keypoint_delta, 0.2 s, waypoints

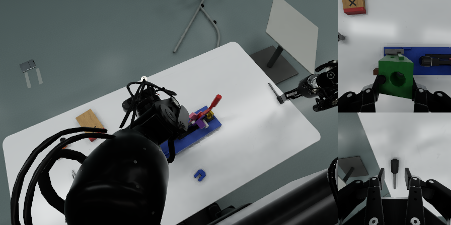R 482 788 460, -8 97 24, -95 0 -31, 40. L -57 664 239, -12 98 16, 84 2 54, 49. Camera 847, 0 89 45, 100 0 0

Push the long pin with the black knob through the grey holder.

R500500500496500499505500501 L500503501464499477535501523
